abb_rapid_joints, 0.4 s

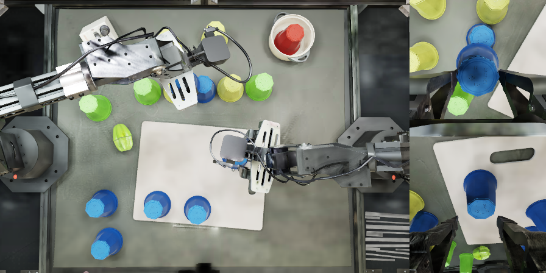R joints 3 -7 33 -10 42 20, -1 -96 116, 7 39 -92, -98 18 0, 54. L joints 20 12 -4 2 72 0, 168 48 168, 8 -17 -98, -93 -38 -1, 50. Camera 2 1 850, 5 -1 -100, 0 -100 1
T_ROB_R: MoveAbsJ [2.9,-6.5,33.3,-10.0,41.5,20.4], vmax, fine, tool0;
T_ROB_R: g_MoveTo 53.8;
T_ROB_L: MoveAbsJ [19.6,11.7,-3.5,2.1,71.6,0.1], vmax, fine, tool0;
T_ROB_L: g_MoveTo 50.0;

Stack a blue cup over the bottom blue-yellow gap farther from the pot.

T_ROB_R: MoveAbsJ [3.6,-5.7,33.2,-9.9,40.3,20.1], vmax, fine, tool0;
T_ROB_R: g_MoveTo 54.4;
T_ROB_L: MoveAbsJ [20.5,12.8,-5.9,1.8,72.1,0.8], vmax, fine, tool0;
T_ROB_L: g_MoveTo 35.8;
